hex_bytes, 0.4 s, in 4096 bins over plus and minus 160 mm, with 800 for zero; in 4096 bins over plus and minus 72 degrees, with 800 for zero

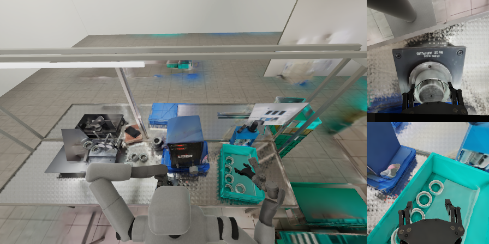R 384 967 411, -31 57 76, 93 0 38, 72. L -151 1061 317, -1 100 0, -98 -1 22, 67. Camera 1168, -2 75 66, 100 2 0

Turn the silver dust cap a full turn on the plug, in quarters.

80080080080080080000080180773B80F8017FE000
